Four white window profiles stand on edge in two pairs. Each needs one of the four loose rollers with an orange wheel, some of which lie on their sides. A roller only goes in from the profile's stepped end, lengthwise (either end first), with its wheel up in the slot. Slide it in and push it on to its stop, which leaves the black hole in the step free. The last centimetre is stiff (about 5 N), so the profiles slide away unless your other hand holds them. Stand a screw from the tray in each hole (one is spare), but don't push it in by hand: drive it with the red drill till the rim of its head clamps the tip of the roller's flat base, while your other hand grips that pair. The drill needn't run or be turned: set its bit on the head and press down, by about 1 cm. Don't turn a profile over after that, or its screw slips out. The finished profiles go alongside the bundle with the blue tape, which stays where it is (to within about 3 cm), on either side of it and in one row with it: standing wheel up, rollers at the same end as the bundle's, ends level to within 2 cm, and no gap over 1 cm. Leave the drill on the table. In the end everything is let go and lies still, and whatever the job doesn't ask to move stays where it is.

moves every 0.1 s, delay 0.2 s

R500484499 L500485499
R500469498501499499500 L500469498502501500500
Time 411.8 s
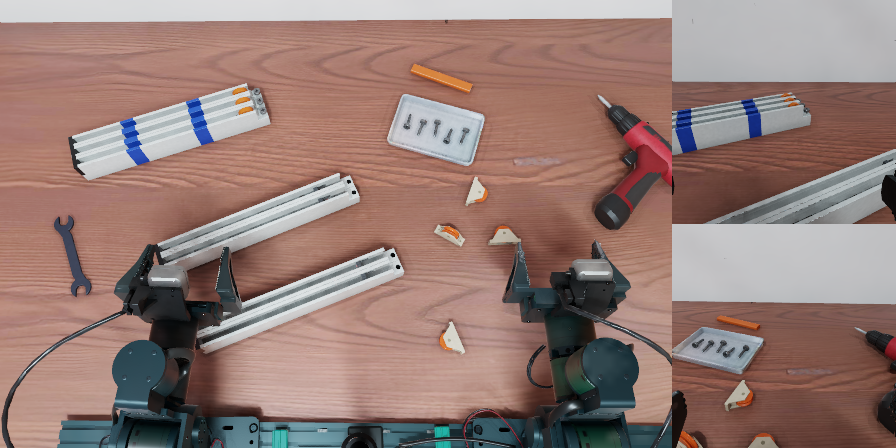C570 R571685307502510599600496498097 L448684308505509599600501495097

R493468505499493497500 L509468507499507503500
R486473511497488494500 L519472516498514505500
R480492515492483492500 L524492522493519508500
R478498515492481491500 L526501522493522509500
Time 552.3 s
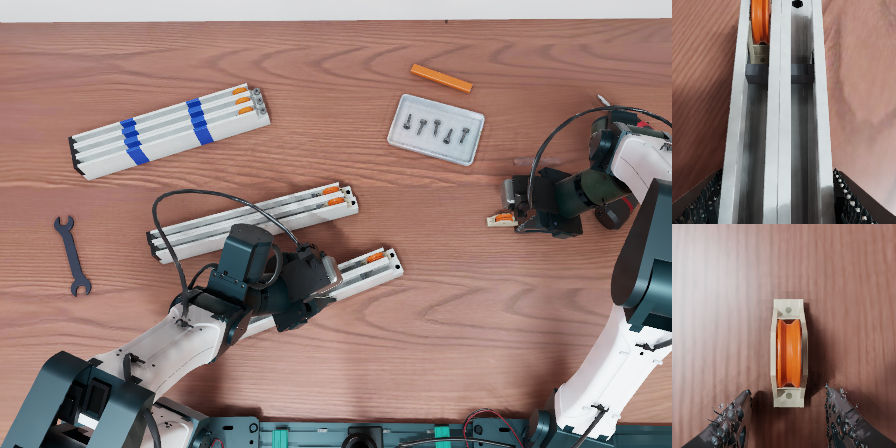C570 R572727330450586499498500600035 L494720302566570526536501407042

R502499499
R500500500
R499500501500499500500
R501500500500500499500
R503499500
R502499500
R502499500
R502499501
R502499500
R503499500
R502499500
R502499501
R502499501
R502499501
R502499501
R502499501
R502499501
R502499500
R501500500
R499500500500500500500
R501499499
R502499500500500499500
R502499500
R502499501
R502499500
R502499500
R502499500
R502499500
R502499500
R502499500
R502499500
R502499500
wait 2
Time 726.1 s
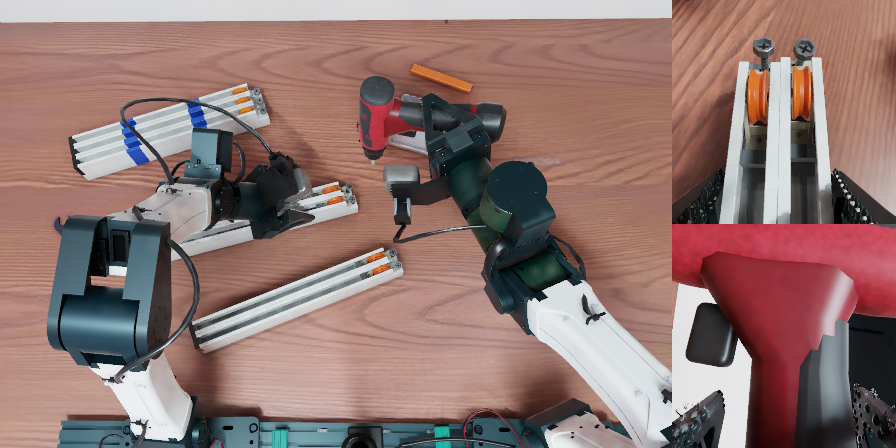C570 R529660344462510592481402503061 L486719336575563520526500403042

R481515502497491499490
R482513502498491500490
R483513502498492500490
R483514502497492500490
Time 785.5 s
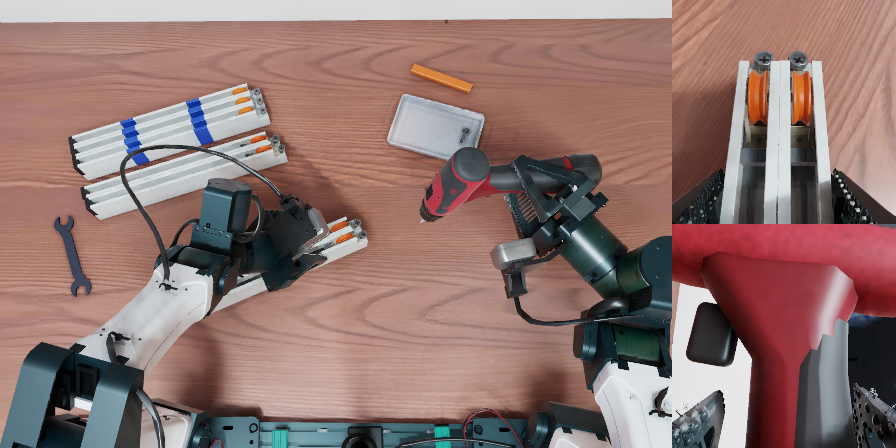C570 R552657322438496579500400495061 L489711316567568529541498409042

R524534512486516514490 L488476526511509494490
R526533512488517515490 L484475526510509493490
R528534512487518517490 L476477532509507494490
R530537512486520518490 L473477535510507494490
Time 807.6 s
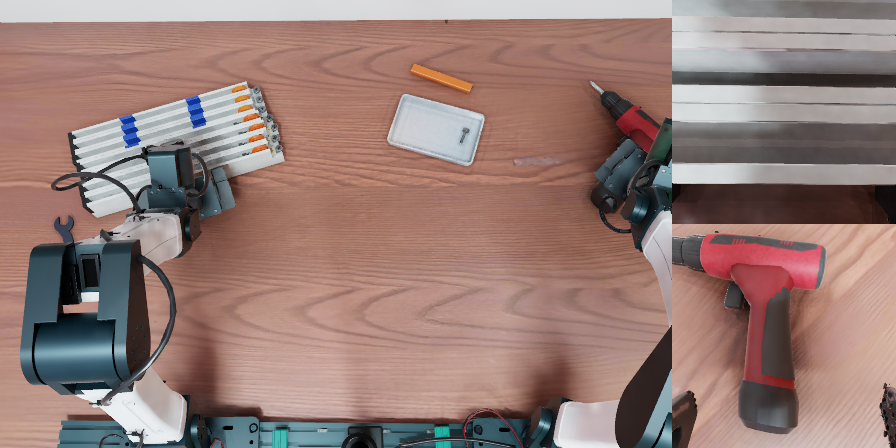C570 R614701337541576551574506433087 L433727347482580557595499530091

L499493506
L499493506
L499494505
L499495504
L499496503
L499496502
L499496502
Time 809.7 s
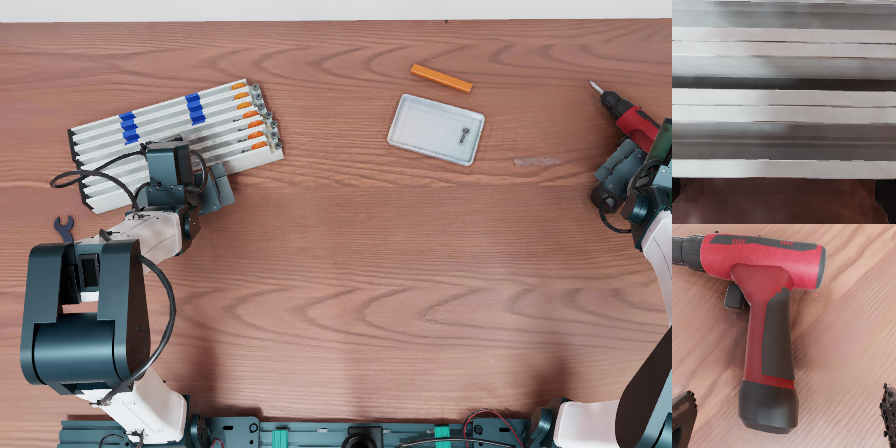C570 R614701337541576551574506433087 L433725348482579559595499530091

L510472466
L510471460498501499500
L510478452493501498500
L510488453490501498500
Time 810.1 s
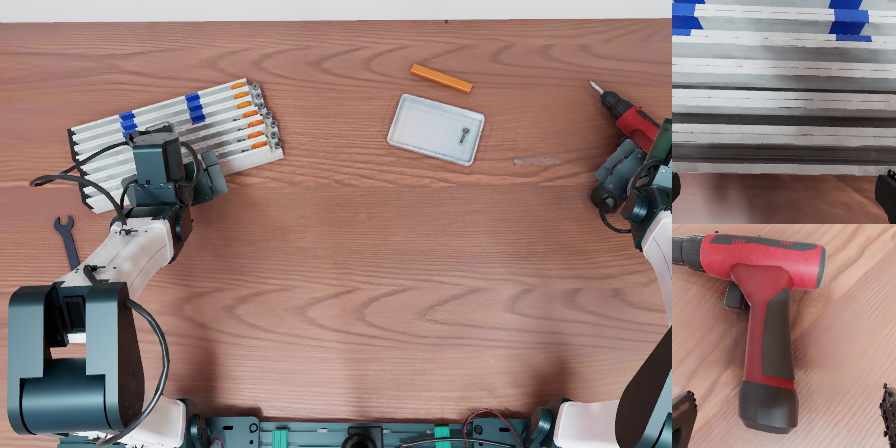C570 R614701337541576551574506433087 L432710348480572567595498531091

L509493458490501497500
L508504465490501497500
L508510472491502497500
L509515475490502497500
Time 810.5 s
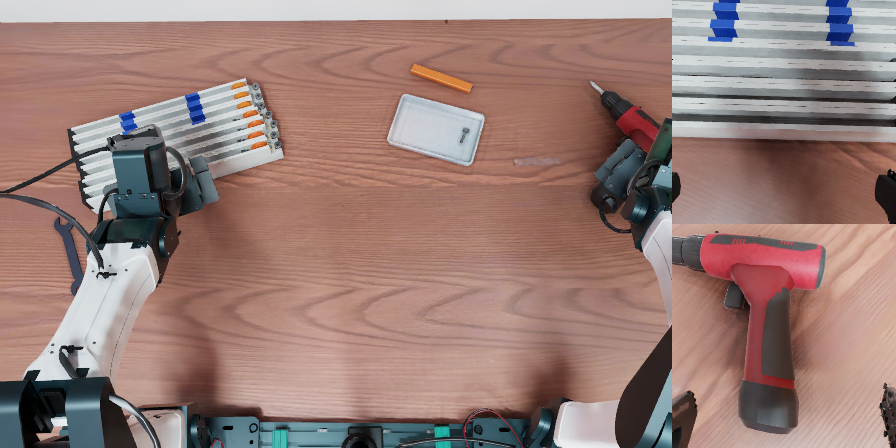C570 R614701337541576551574506433087 L432697339479572566595499531091

L509519474489502497500
L508519477490502497500
L508522480491502497500
L508526481491502497500
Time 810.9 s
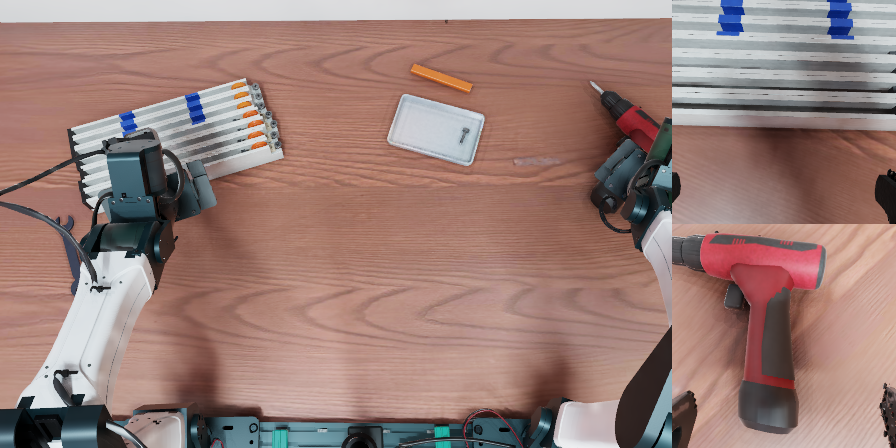C570 R614701337541576551574506433087 L433695336479574564595499531091

L508528480491502497500
L508528480491502497500
L508529479491502497500
L508529478490502497500
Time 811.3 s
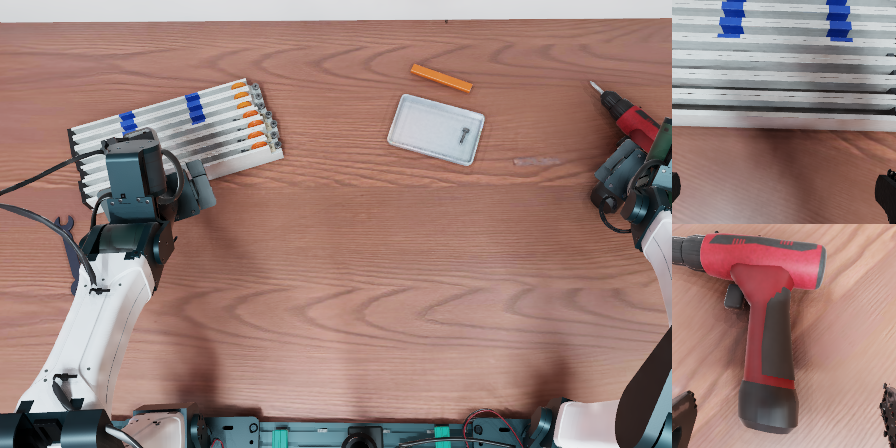C570 R614701337541576551574506433087 L433694336479573565595499531091

L508530478490502497500
L508531477489502497500
L508531477489502497500
L508531477489502497500
L508531477489502497500
L508531477489502497500
L508527480491502497500
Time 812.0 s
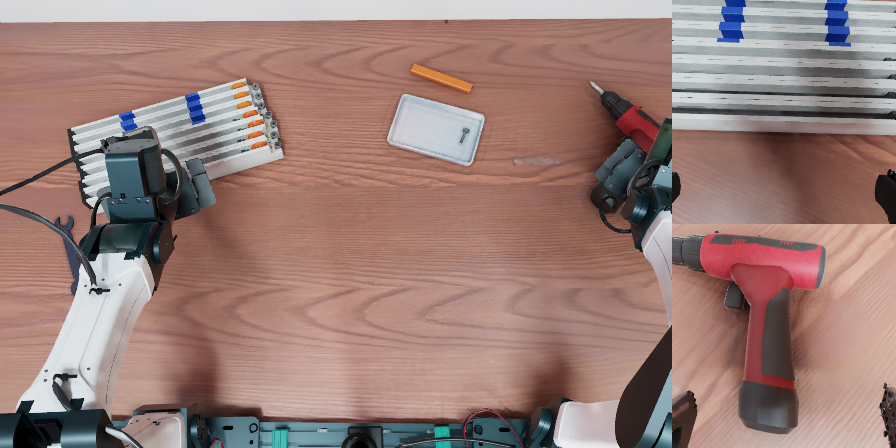C570 R614701337541576551574506433087 L433694336479573565595499531091

L507518486494502498500
L505510492497501498500
L504507494497501498500
L504507494497501498500
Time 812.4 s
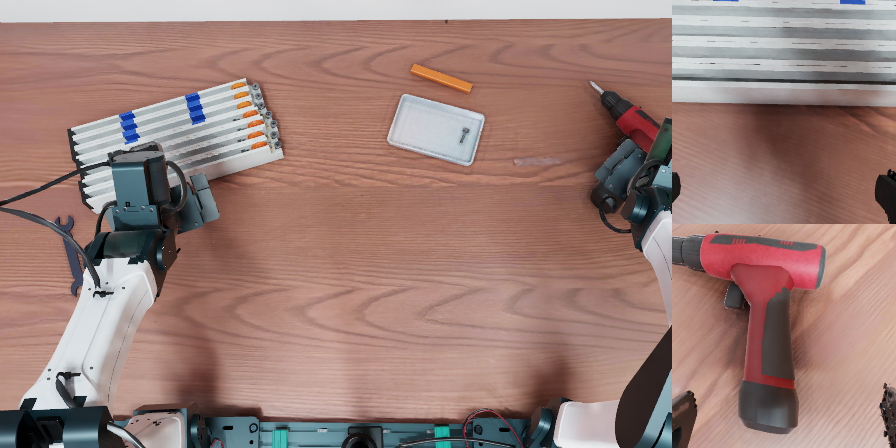C570 R614701337541576551574506433087 L433700332480577561595500531091

L504507495
L504506496
L504506496
L503506496
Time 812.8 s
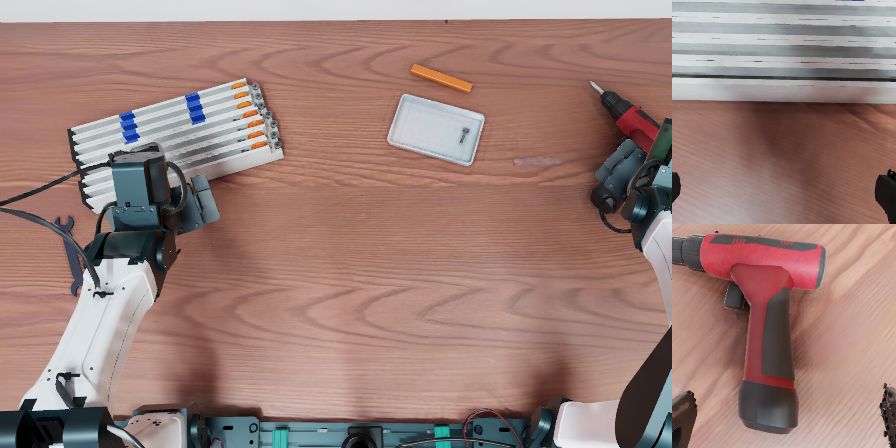C570 R614701337541576551574506433087 L433700332481578560595500530091

L503506496
L503505496
L503505496
L502505496
L502505496
L502505496
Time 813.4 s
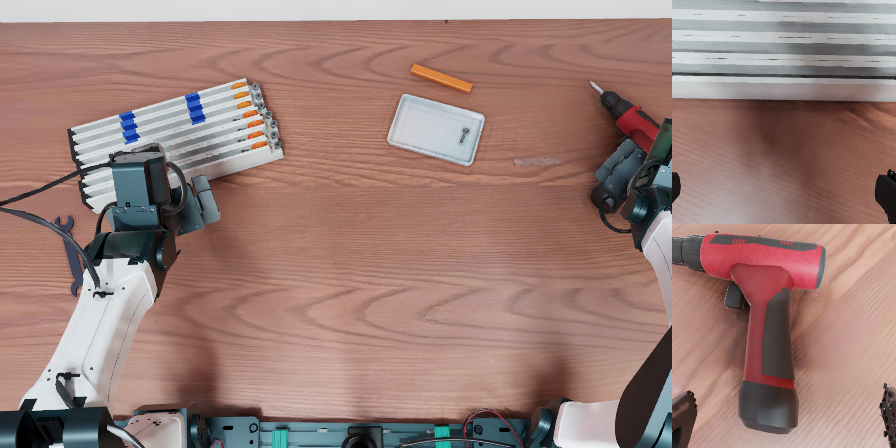C570 R614701337541576551574506433087 L434700331482578560595499530091

L502505496
L502505496
L502505496
L502504497
L501502498
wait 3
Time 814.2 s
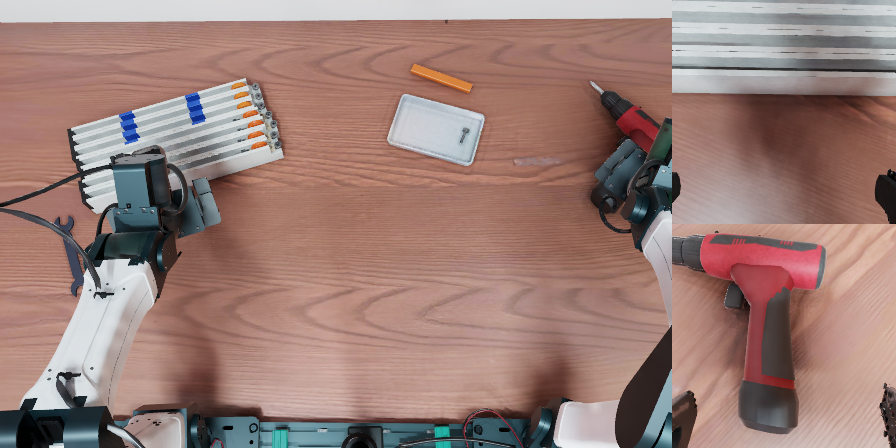C570 R614701337541576551574506433087 L434701331482579559595499530091

hold
hold
hold
hold
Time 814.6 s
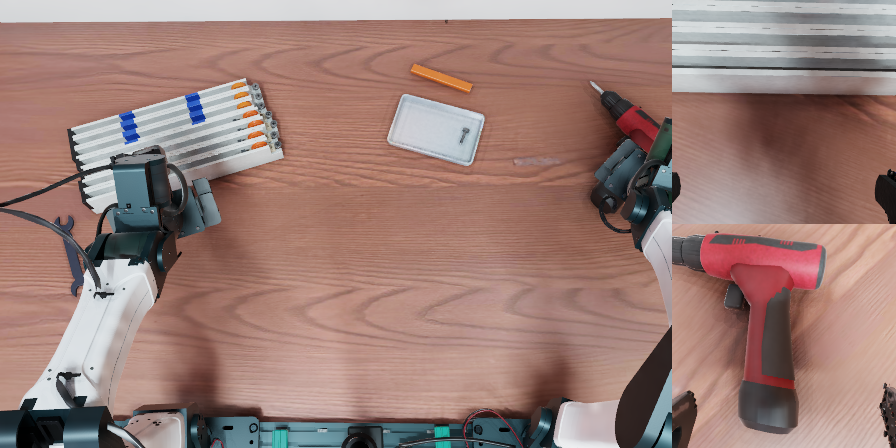C570 R614701337541576551574506433087 L434701331482579559595499530091

hold
hold
hold
hold
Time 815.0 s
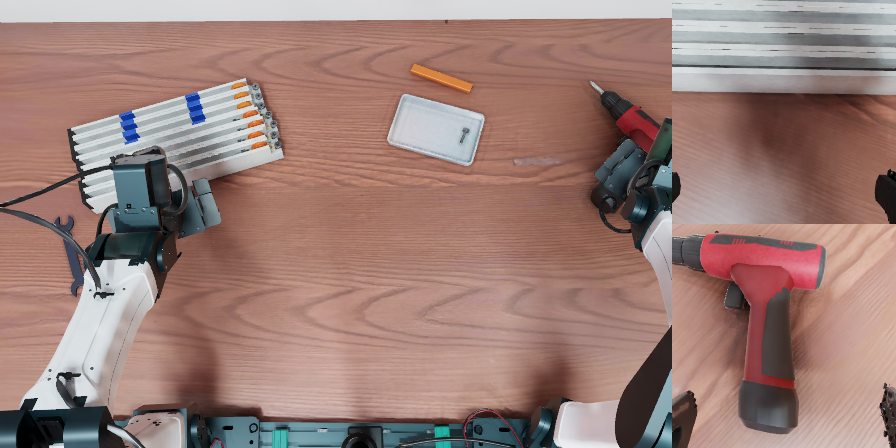C570 R614701337541576551574506433087 L434701331482579559595499530091

hold
hold
hold
hold
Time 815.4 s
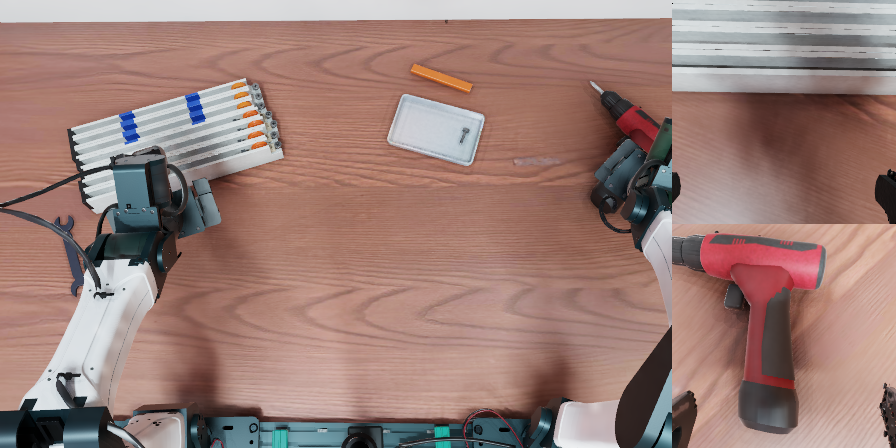C570 R614701337541576551574506433087 L434701331482579559595499530091

done
